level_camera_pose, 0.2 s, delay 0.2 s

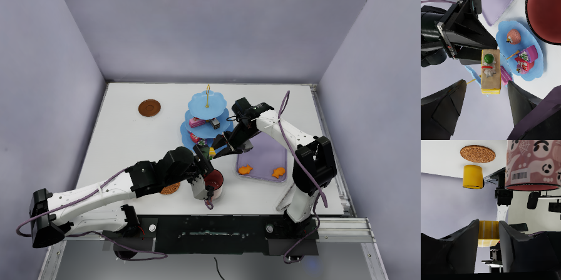R 27 756 400, -66 70 -29, 44 5 -89, 28. L -15 710 370, 66 56 51, -53 82 -22, 63. Camera 933, 2 86 52, 100 -2 0
R507689350434570471544505411028 L496677343566556551447582478063

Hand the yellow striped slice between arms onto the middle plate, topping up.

R507689350435570471544504411000 L496678342565557550446581478010
